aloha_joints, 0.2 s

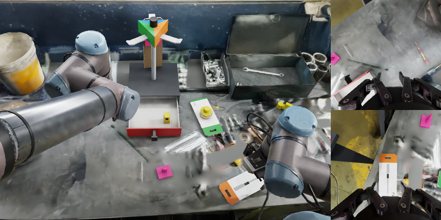R joints 66 -98 144 -136 -89 42, 339 -313 42, 0 1 -100, 91 42 0, 74. L joints 62 -70 106 -125 -90 3, 557 159 73, 0 0 -100, 52 86 0, 60. Camera 5 3 847, 59 -4 -81, -3 -100 3
[1.078, -1.227, 1.851, -2.189, -1.569, 0.059, 0.68, 1.152, -1.716, 2.515, -2.366, -1.558, 0.726, 0.85]

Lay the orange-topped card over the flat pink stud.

[1.286, -1.154, 1.779, -2.189, -1.567, -0.045, 0.68, 1.152, -1.716, 2.515, -2.366, -1.558, 0.726, 0.85]
